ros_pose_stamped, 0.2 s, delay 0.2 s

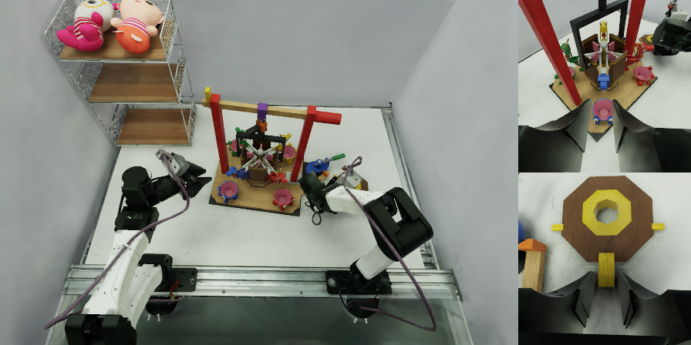R 288 -273 21, 53 -64 -56, -77 -64 0, 31. L 252 175 235, 61 -79 -9, -79 -61 0, 29. Camera -160 31 953, 51 -2 -86, 1 -100 3
right_pose: {position: {x: 0.2883, y: -0.2732, z: 0.0215}, orientation: {x: 0.800, y: -0.376, z: 0.424, w: 0.198}}
right_gripper: {position: 0.0309}
left_pose: {position: {x: 0.2523, y: 0.1751, z: 0.2351}, orientation: {x: 0.661, y: -0.326, z: 0.606, w: 0.299}}
left_gripper: {position: 0.0291}

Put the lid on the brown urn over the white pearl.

right_pose: {position: {x: 0.2883, y: -0.2732, z: 0.0214}, orientation: {x: 0.800, y: -0.376, z: 0.423, w: 0.199}}
right_gripper: {position: 0.0000}
left_gripper: {position: 0.0292}
